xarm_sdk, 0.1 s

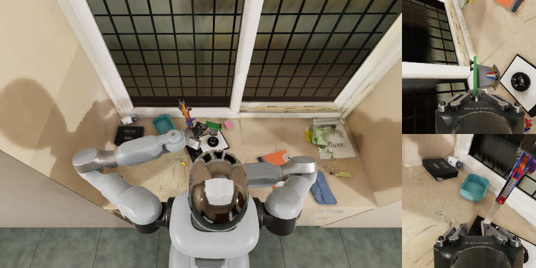R 383 85 167, 66 49 -57, 71 -65 26, 27. L 494 11 290, 63 -51 -59, -54 26 -80, 6. Camera -151 26 1309, 50 2 -86, 0 -100 -2
right.set_servo_cartesian([382.8, 84.8, 167.1, 155.9, -51.0, 66.5])
right.set_gripper_position(224)
left.set_servo_cartesian([493.8, 11.0, 290.1, -126.1, -6.2, -124.1])
left.set_gripper_position(50)

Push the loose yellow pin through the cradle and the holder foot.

right.set_servo_cartesian([376.2, 106.0, 142.8, 168.4, -47.0, 54.5])
right.set_gripper_position(225)
left.set_servo_cartesian([493.7, 11.0, 290.0, -126.1, -6.2, -124.1])
left.set_gripper_position(0)
